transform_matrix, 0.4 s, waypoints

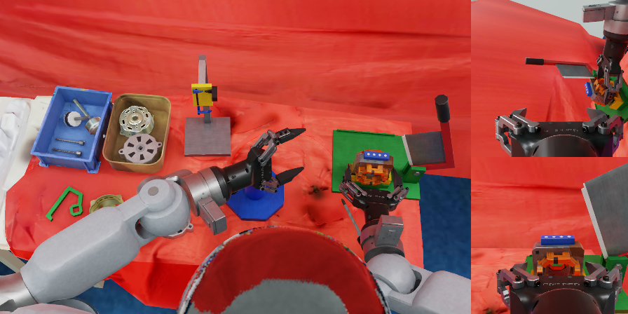R 519 -215 70, 96 2 -29, 2 -100 -2, 97. L 456 -54 228, 54 -84 -8, -29 -9 -95, 102. Camera -33 21 1107, 46 5 -89, 12 -99 0
right matrix: 0.293 0.017 0.956 0.519 -0.010 -1.000 0.021 -0.215 0.956 -0.016 -0.292 0.070; gripper: 0.097
left matrix: -0.791 -0.286 0.541 0.456 -0.539 -0.093 -0.837 -0.054 0.290 -0.954 -0.081 0.228; gripper: 0.102

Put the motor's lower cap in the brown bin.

right matrix: 0.301 0.017 0.953 0.508 -0.008 -1.000 0.020 -0.218 0.954 -0.014 -0.301 0.068; gripper: 0.098
